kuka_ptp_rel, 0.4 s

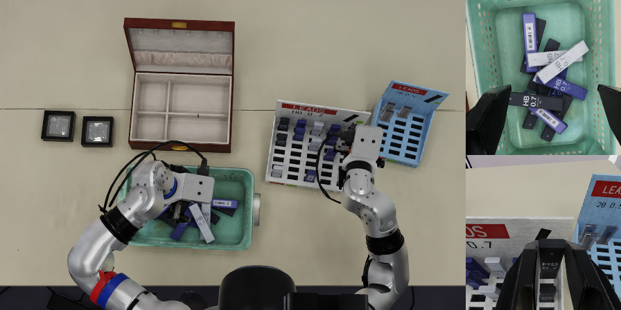R joints -45 -43 2 -10 75 58 -49, 406 -205 178, 91 -11 -40, -12 -99 0, 19. L joints -67 68 -44 -13 -14 41 -88, 261 128 129, -6 -37 -93, -99 11 2, 70. Camera 1 35 1367, 28 1 -96, 3 -100 0

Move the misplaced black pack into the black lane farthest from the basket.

R: PTP_REL {A1 2.15, A2 0.49, A3 1.11, A4 -0.08, A5 -2.57, A6 -2.32, A7 1.98}
R: GRIP(6.2)
L: GRIP(70.0)
